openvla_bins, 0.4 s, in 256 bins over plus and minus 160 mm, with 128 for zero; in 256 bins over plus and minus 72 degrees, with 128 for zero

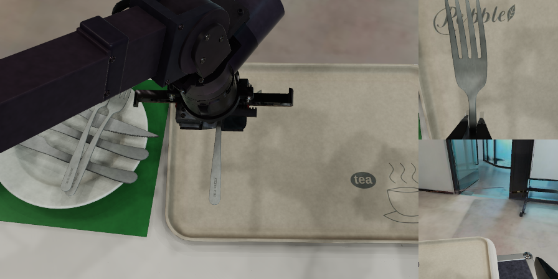R 298 50 478, 10 -85 52, 99 10 -1, 88. L 12 -22 664, 12 27 96, 99 4 -14, 7. Camera 678, 0 -45 -89

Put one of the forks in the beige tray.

128 128 128 128 128 128 255 157 141 154 128 128 125 0
